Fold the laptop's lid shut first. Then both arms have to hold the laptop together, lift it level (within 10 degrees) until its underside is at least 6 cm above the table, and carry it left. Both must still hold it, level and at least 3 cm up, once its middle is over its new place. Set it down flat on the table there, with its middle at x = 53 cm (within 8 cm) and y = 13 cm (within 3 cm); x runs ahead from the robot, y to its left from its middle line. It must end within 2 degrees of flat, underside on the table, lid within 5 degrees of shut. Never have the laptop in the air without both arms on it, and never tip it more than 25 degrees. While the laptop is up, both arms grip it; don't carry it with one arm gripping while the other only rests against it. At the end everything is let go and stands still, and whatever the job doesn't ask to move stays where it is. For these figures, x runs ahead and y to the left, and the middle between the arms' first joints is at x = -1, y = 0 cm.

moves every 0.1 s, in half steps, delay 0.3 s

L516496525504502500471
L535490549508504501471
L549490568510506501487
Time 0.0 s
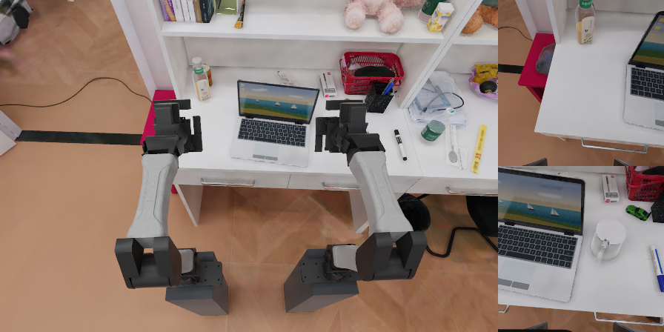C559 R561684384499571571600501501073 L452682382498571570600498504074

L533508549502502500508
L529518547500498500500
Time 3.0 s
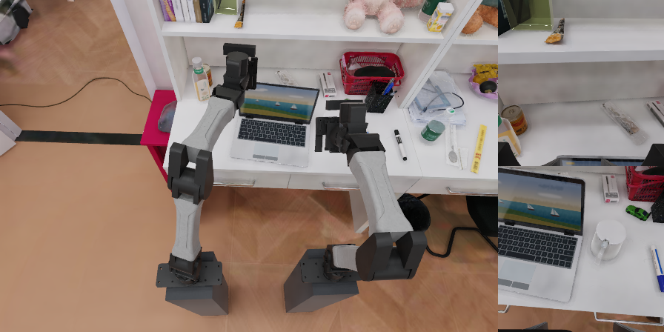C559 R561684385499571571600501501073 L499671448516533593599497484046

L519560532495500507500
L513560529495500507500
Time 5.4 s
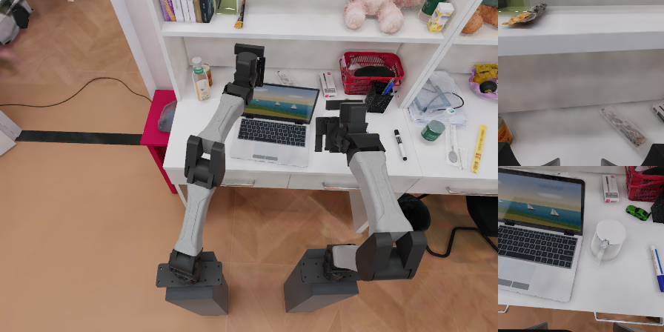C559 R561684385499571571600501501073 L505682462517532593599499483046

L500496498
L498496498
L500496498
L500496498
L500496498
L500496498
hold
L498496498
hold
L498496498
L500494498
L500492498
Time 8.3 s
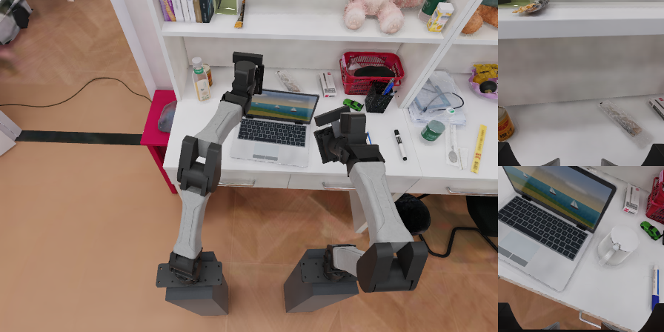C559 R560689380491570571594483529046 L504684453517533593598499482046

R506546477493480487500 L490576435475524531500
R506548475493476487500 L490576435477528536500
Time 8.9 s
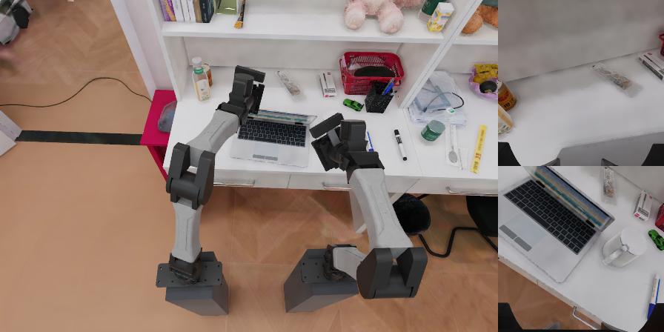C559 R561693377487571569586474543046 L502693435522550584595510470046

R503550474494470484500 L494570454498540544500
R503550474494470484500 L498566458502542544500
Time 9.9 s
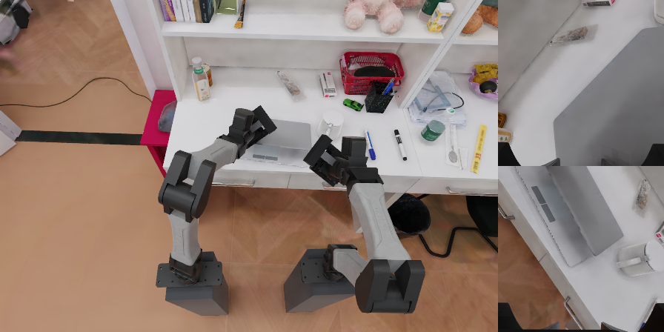C559 R562702370479573565560457568046 L500715416531557576558552437046

R501546474495476488500 L504618482492524517500
R503550474495472486500 L504612480487518513500
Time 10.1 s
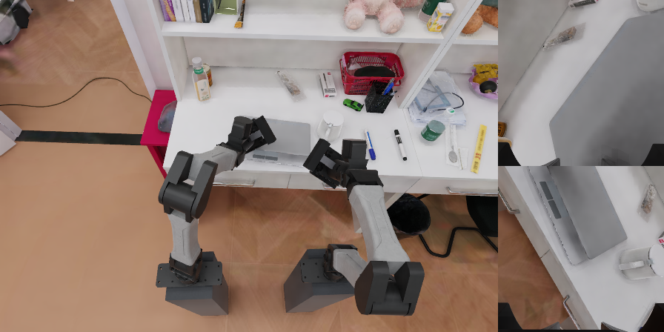C559 R562703368478574564554455571046 L500719414533556576549559436046

R501550472497470486500 L500598478481512512500
R501552472497470486500 L509548467494508519500
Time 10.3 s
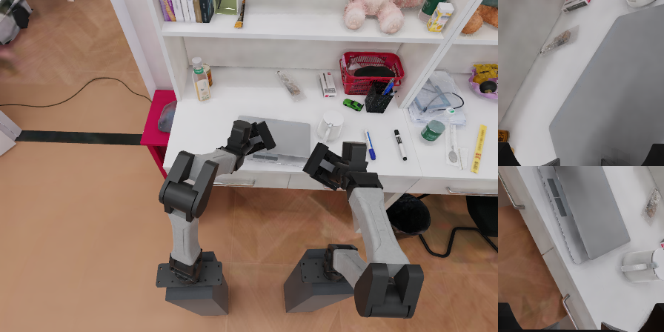C559 R563705367477574563549453573046 L501721414536553577543564436046

R499550472497472486500 L520510458509506527500
R498544476495478488500 L520504458508506525500
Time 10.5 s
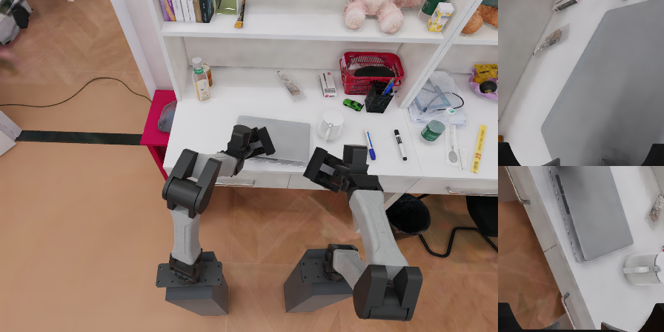C559 R563706366475574562543451576046 L501726413537555575539564434046

R500544476495478488500 L522492456517502530500
R501546474495476488500 L518486458524498536500
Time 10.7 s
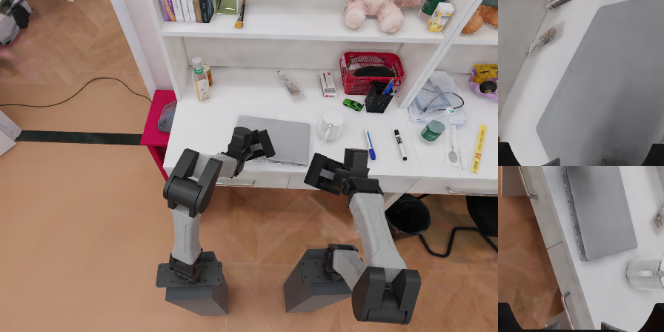C559 R564708365474575561535449578046 L502728411536556574535565433045

R501552470495472488500 L513496447526494544500
R499552468495470486500 L518506440527494548500
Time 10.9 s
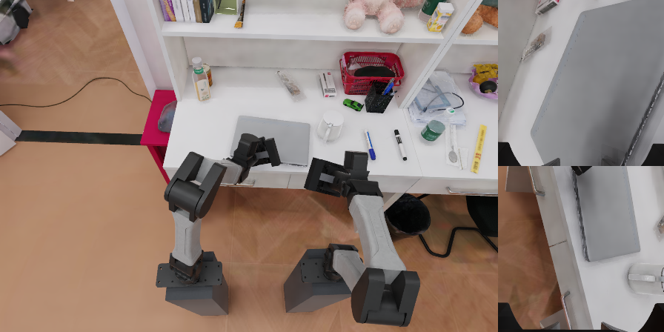C559 R564709364473575560529447579046 L505728406535556575529569434045

R495546470493478491500 L500510462518492536500
R495544470493478493500 L493514471516490537500
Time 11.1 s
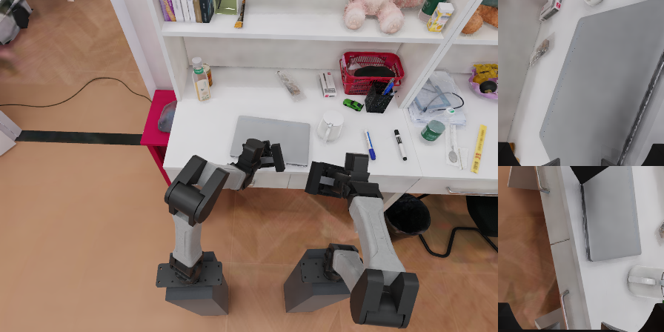C559 R564711363472575560523445580046 L508726403532553579523576439045

R497546470493480493500 L494516475514488537500
R497548470493480493500 L497524470512490537500
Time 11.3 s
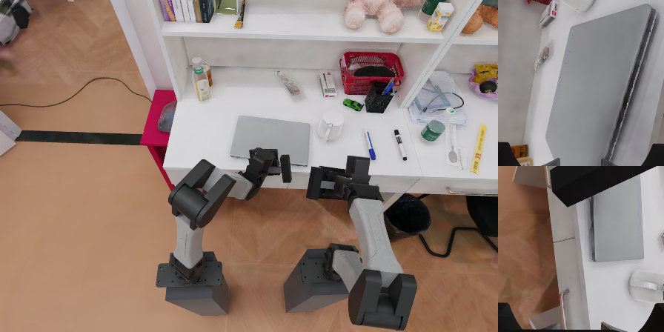C559 R565712362471575559516443581046 L512725397528550582514582445045

R495546470491482495500 L500542482507492533500
R495544472492486497500 L492556497503492530500
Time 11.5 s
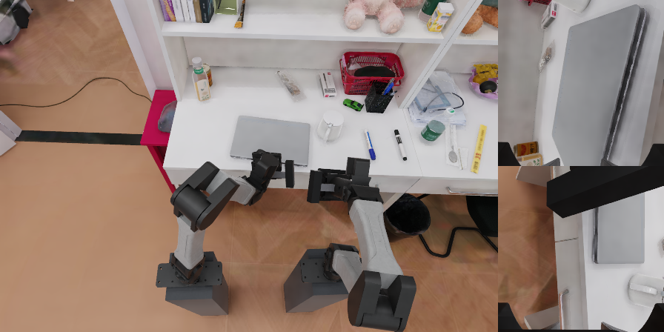C559 R565713361470575558511442581046 L512724396524547585510586450045

R495542474492488497500 L486566505497492526500
R495542474492490497500 L495556509496496520500
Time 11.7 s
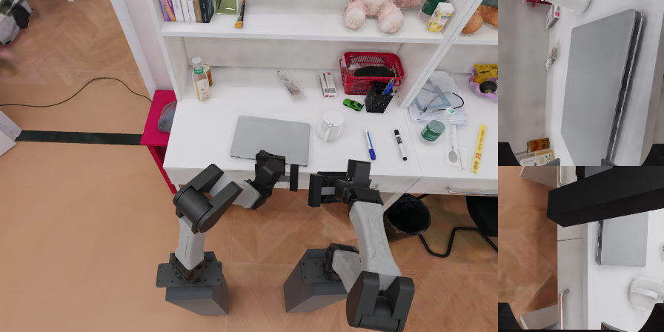C559 R565714361469576558506441581046 L515722394520543588506589455045

R497540474492490499500 L505544512500498516500
R497540474490492499500 L511538513501500514500
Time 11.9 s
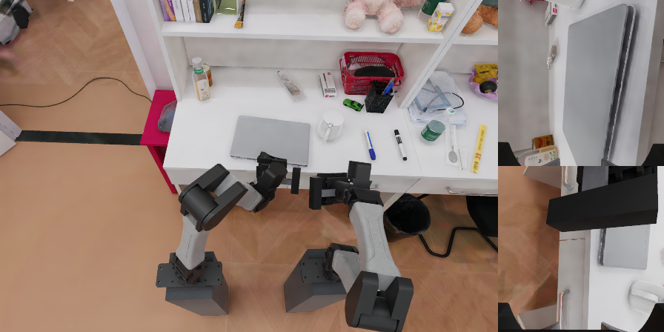C559 R565715360469576557502440580046 L514725393516543589502590457045

R497538474490492499500 L513538515499500514500
R495540474490494501500 L511536513499500512500
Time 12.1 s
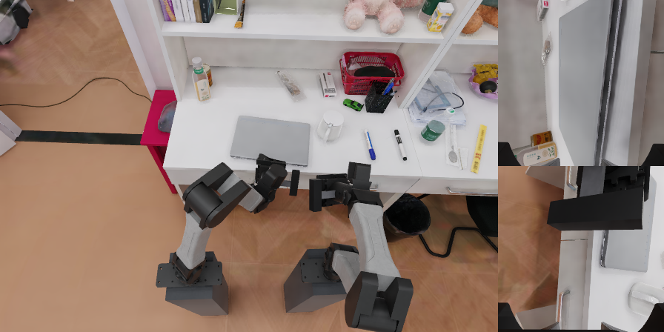C559 R565716360468576557500440580046 L512728393513543589499590456045

R495538474490496501500 L511530511499500508500
R494538476488496501500 L509528509499500508500
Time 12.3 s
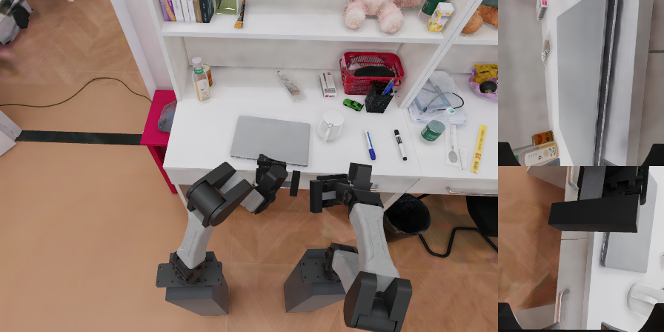C559 R565716359468576557498439580046 L513729394512543590497590457045

R496536478488498503500 L509526509497500506500
R496536478488498503500 L509526509497500506500
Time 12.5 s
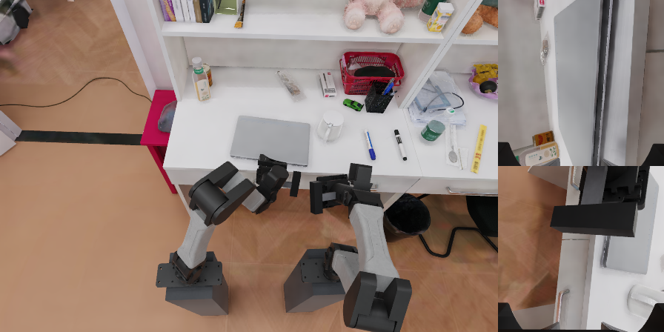C559 R566716359468576557496439579046 L513730394512542590496591458045

R496530480490500503500 L509528507497500506500
R497520488492500503500 L504526504497500506500
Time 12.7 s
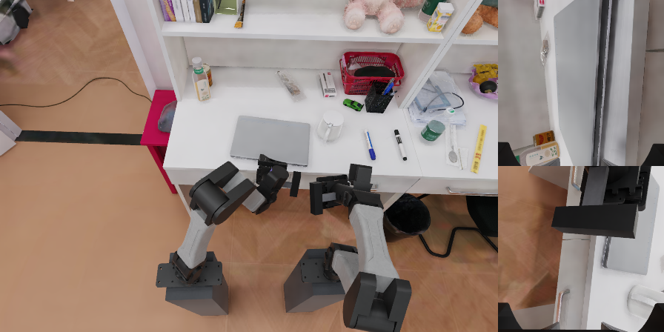C559 R565716359468576556495439579046 L513729394511542590495591458045

R499510494 L502518500
R500504498 L502508502
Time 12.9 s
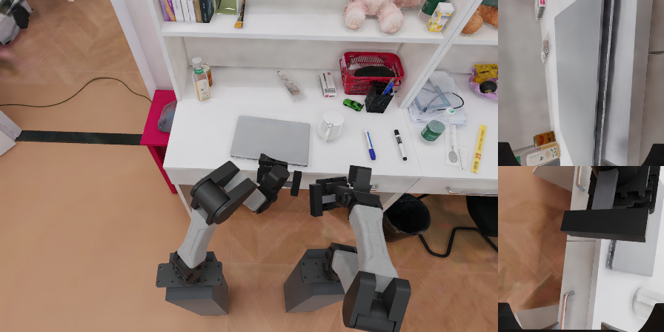C559 R565719357467577554496441581046 L514730395511542590495591458045

hold
hold
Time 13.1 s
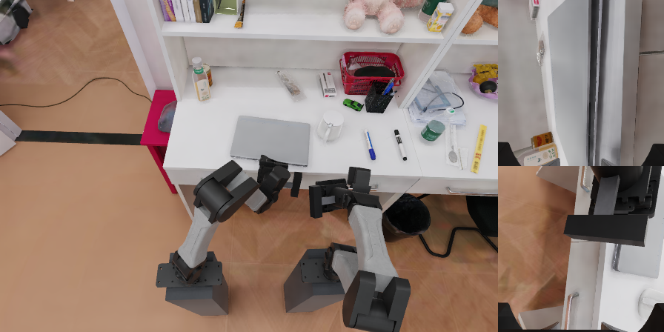C559 R565720356466578553496443582046 L514732395510543590493590457045

hold
hold
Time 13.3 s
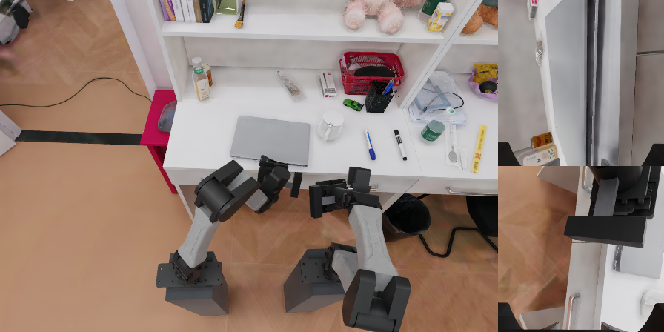C559 R565720356466578552496443582046 L514733395510543590493590457045

hold
hold
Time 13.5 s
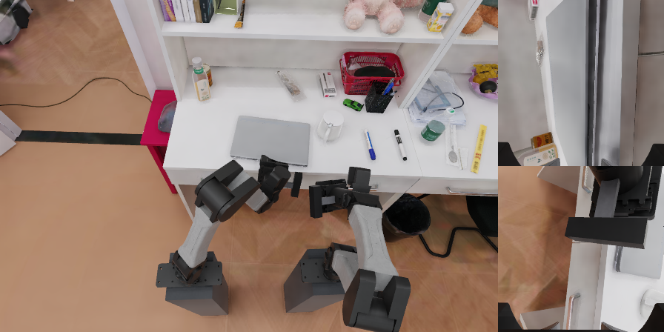C559 R565720356466578552496443582046 L514733395510543590493590457045

hold
L500508500
L500518500
L500522500
L500518500
L501516506
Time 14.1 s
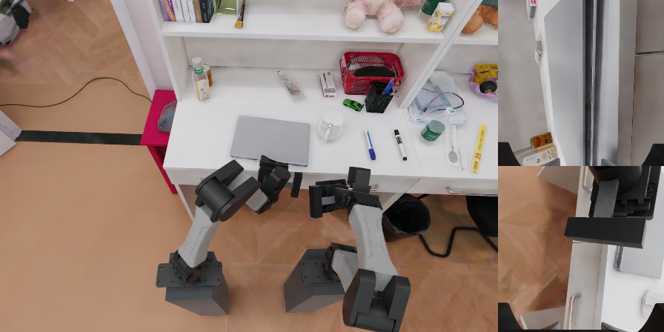C559 R565720356466578552496443582046 L514734395510544589493590457045

L501516510
L502516518
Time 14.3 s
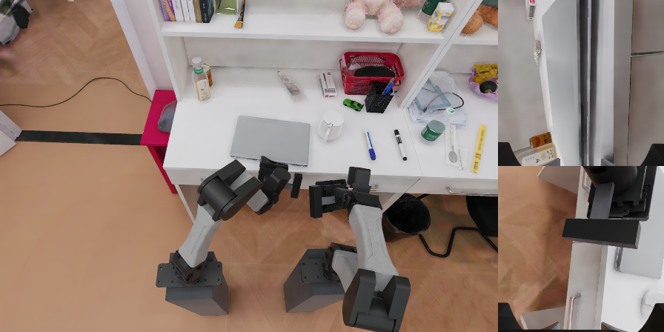C559 R565720356466578552496443582046 L514735395510543590493590458045

L502516522496504498500
L502516524494504499500
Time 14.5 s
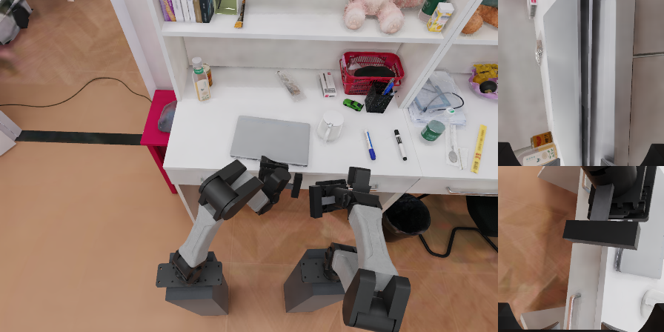C559 R565720356466578552496443582046 L514735396509542590493591459045

L498516518494504499500
L498516518494504499500
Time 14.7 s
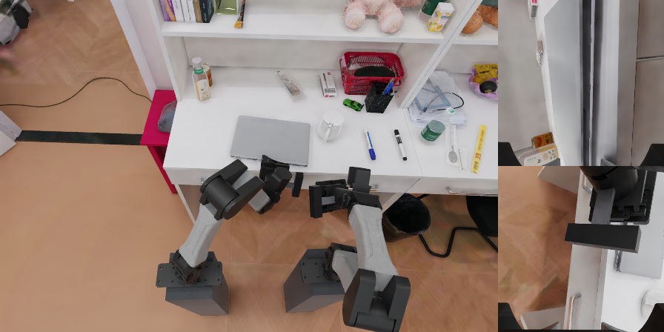C559 R565720356466578552496443582046 L515735397509541591493591459045

L498516518494504501500
L498516520494504501500
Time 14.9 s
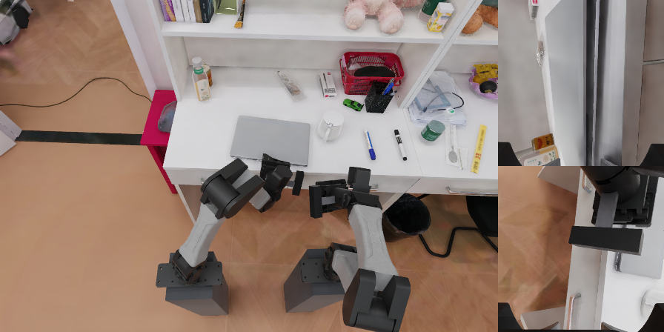C559 R565720356466578552496443582046 L516735399509541591493591459044

L498516520496504500500
L495516515
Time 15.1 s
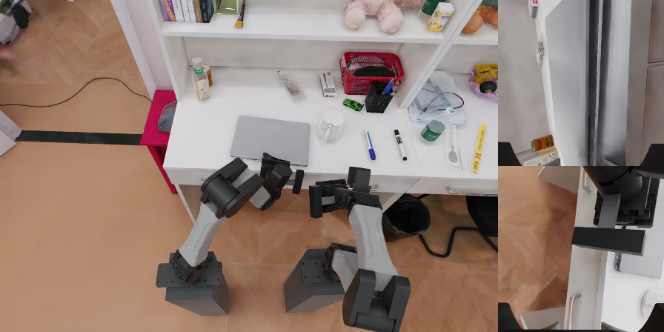C559 R565720356466578552496443582046 L516735400510542590493591459044

L495516509
L495516507494502499500
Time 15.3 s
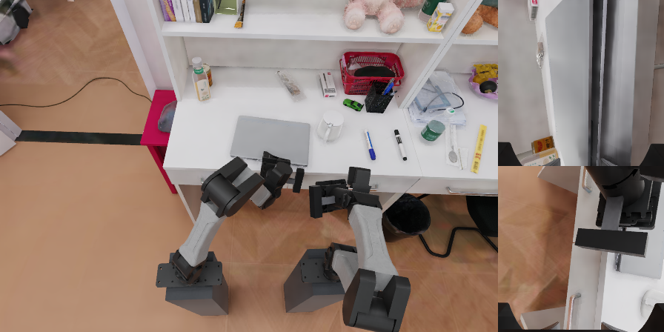C559 R565720356466578552496443582046 L517735401510542590493591459044

L493516507494502499500
L493516507494502499500
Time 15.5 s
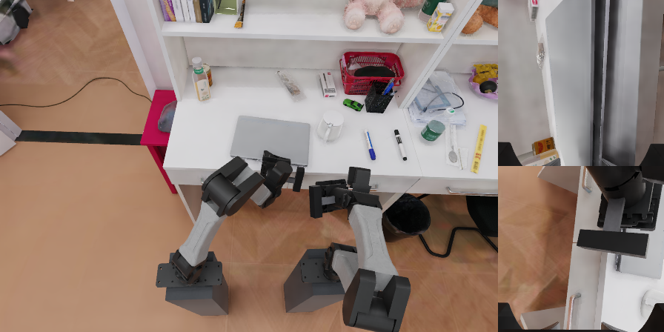C559 R565720356466578552496443582046 L517735402510542590492591459044

L494516505
L493516507
L493516507
L493514507
L493516507496502498460
L493516507496502498460
L495506509498502496470
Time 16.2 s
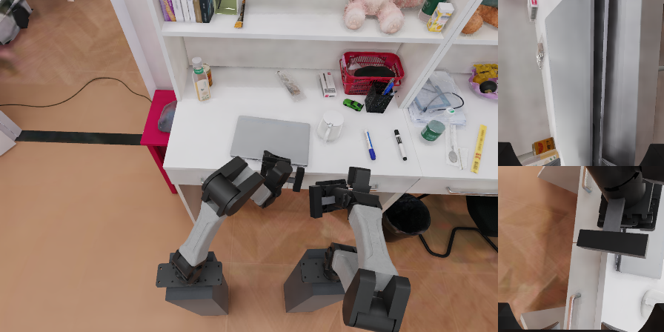C559 R565720356466578552496443582046 L517735402510542590492591459044

L495490513501500494488
L495490513501502494488
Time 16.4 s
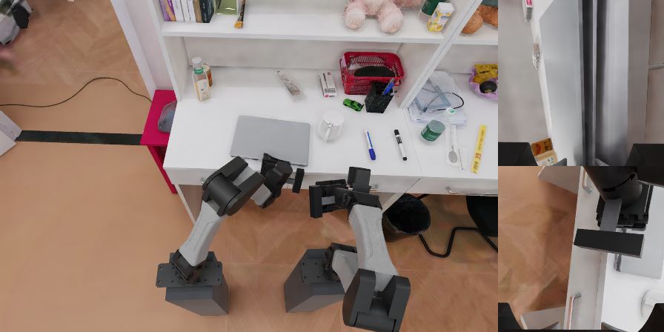C559 R565720356466578552496443582046 L517737401510544589490590457021

L495490513501502494488
L495490511
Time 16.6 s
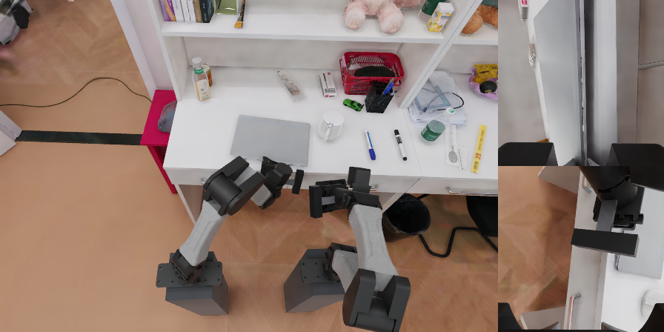C559 R565720356466578552496443582046 L516738401510544589490589456011

L495490511
L495488511501502494490
L495486509503502494490
L494476505509502493490
L494468501515502492490
L491458495524502494490
L491450489526500497490
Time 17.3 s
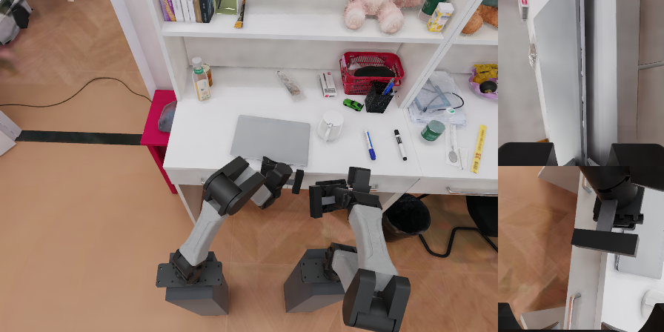C559 R565720356466578552496443582046 L516738401510544589491590457011

L487460493518498502490
L487468493512496503490
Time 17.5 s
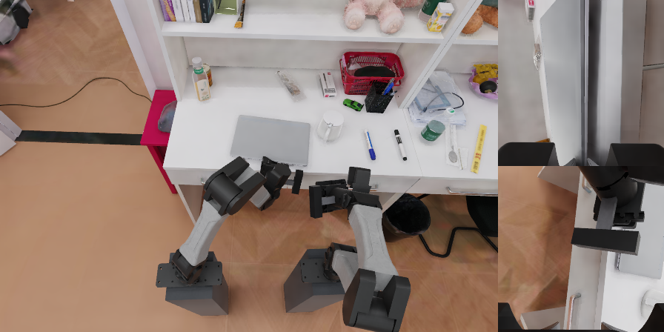C559 R565720356466578552496443582046 L516737401512540591494592460010

L487472493508496503491
L487472493508496503491
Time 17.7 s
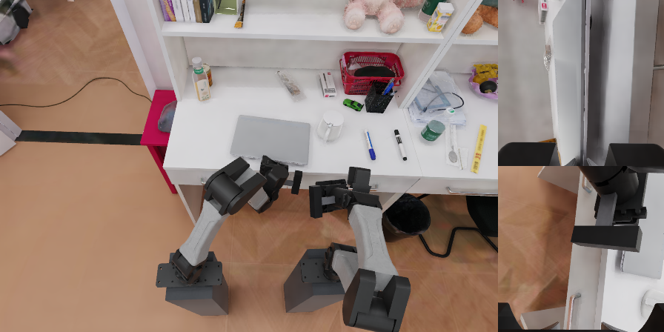C559 R565720356466578552496443582046 L517735401514535593495594465009

L487472495508496503491
L487472495508496503491
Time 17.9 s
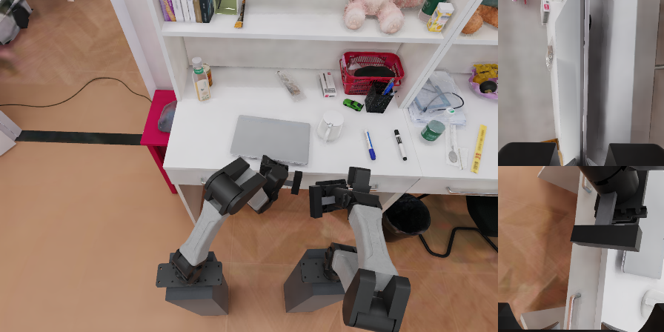C559 R565720356466578552496443582046 L517735401514535593495594466009

L488472497508494503491
L490474499506494501491
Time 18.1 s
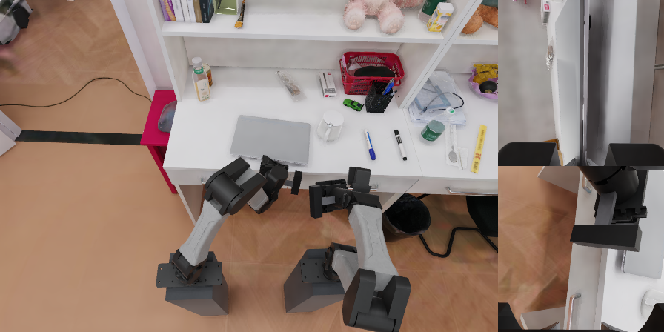C559 R565720356466578552496443582046 L516735401514534593495594466009

L490474501506494501491
L492474503506496499491
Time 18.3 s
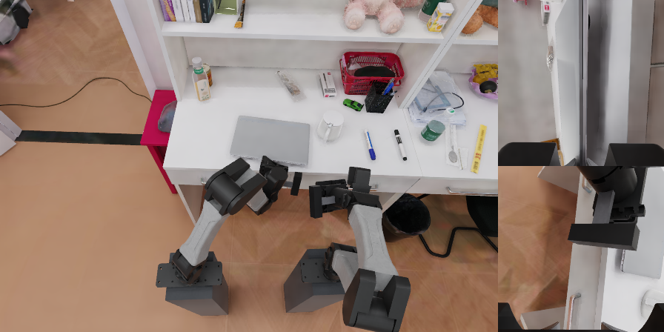C559 R565720356466578552496443582046 L516735400514534593495594467009

L492476505506496499491
R494504501504496500500 L492478497
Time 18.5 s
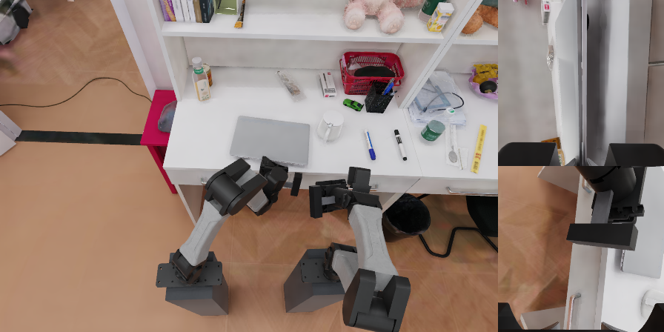C559 R565720356466578552496443582046 L516735400513534593494594467009

R488508501508490501500 L493482491
R484514500511488505500 L489488473
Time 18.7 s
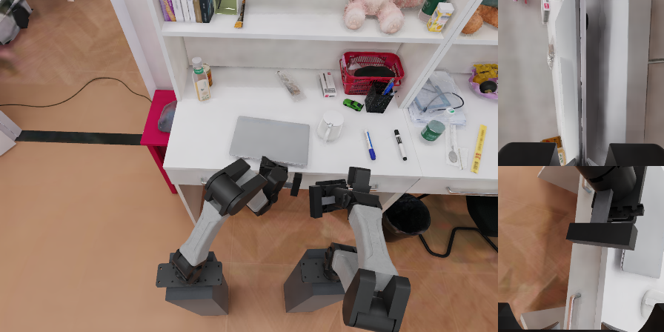C559 R565720356466578552496443582046 L516734400513533593493594467009

R477520494511484507500 L488494459
R475524492509482507500 L489498451
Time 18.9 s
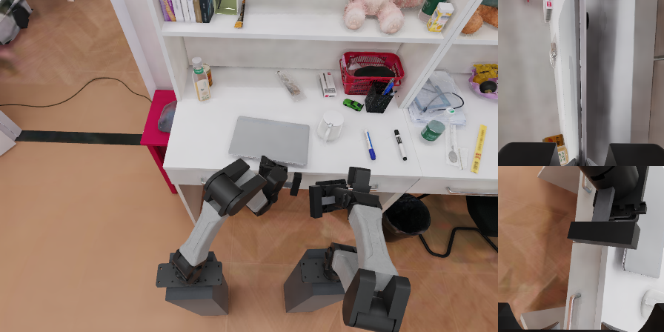C559 R565720356466578553496443582046 L515733400512532594493595469009

R473522495511482507500 L489500449
R473524495511482507500 L491498451
